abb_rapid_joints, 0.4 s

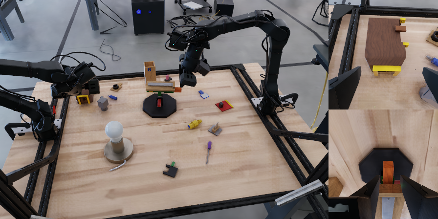R joints -17 101 82 -56 -2 173, 110 -96 137, 5 26 -96, -98 18 -1, 26. L joints 22 52 27 -44 -40 -63, 166 339 98, 70 -1 -72, 1 -100 3, 79. Camera -659 95 726, 72 -11 -69, -15 -99 0
T_ROB_R: MoveAbsJ [-16.6,101.4,82.3,-56.4,-2.1,172.8], vmax, fine, tool0;
T_ROB_R: g_MoveTo 26.3;
T_ROB_L: MoveAbsJ [21.6,52.5,27.2,-44.0,-39.8,-62.5], vmax, fine, tool0;
T_ROB_L: g_MoveTo 79.0;

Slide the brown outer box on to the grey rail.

T_ROB_R: g_MoveTo 26.5;
T_ROB_L: MoveAbsJ [23.6,52.2,26.5,-43.2,-39.8,-60.6], vmax, fine, tool0;
T_ROB_L: g_MoveTo 79.8;
